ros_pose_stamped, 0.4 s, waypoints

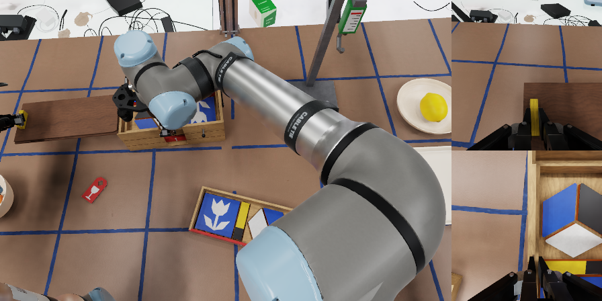R 576 168 82, -1 0 -100, 100 8 -1, 7. L 600 584 135, 64 5 -77, 8 -100 0, 13. Camera 177 -12 798, 42 4 -91, -2 -100 -5
right_pose: {position: {x: 0.5759, y: 0.1682, z: 0.0815}, orientation: {x: -0.677, y: -0.736, z: 0.006, w: 0.004}}
right_gripper: {position: 0.0071}
left_pose: {position: {x: 0.6002, y: 0.5839, z: 0.1351}, orientation: {x: -0.940, y: -0.040, z: -0.339, w: 0.013}}
left_gripper: {position: 0.0126}

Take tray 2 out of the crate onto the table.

right_pose: {position: {x: 0.5772, y: 0.1687, z: 0.1229}, orientation: {x: -0.677, y: -0.736, z: 0.002, w: 0.003}}
right_gripper: {position: 0.0002}
left_pose: {position: {x: 0.6001, y: 0.5838, z: 0.1350}, orientation: {x: -0.940, y: -0.040, z: -0.339, w: 0.012}}
left_gripper: {position: 0.0000}
